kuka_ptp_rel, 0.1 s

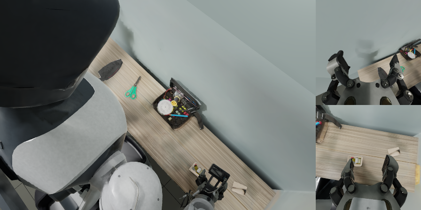R joints -23 24 -32 -126 -23 13 -13, 241 -414 107, 73 11 -68, 18 -98 4, 88. L joints 96 -72 -149 -118 14 -50 -70, 353 448 356, 90 -37 -25, -38 -92 -1, 121. Camera 66 -265 994, 24 25 -94, 72 -69 0

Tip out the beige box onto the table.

R: PTP_REL {A1 0.92, A2 -2.65, A3 -5.88, A4 0.67, A5 0.81, A6 3.11, A7 -8.58}
R: GRIP(88.0)
